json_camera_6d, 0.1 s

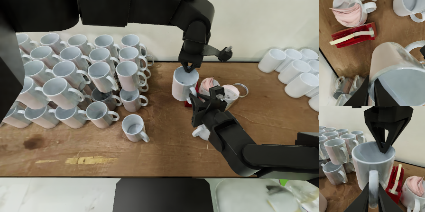R 112 -33 463, -37 -67 64, 93 -33 19, 13. L 100 -128 488, 2 45 89, -31 85 -42, 7. Base. Camera 593, 0 -50 -87
{"right": {"position": [0.112, -0.033, 0.463], "rotation": [-0.082, -0.661, -0.746, 0.926, -0.327, 0.189], "gripper": 0.013}, "left": {"position": [0.100, -0.128, 0.488], "rotation": [0.949, 0.272, -0.160, -0.315, 0.850, -0.422], "gripper": 0.007}, "base": [0.000, 0.000, 0.000]}

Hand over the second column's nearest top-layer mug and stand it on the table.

{"right": {"position": [0.110, -0.036, 0.461], "rotation": [-0.083, -0.657, -0.749, 0.923, -0.334, 0.190], "gripper": 0.000}, "left": {"position": [0.100, -0.128, 0.488], "rotation": [0.950, 0.268, -0.159, -0.311, 0.852, -0.422], "gripper": 0.000}, "base": [0.000, 0.000, 0.000]}
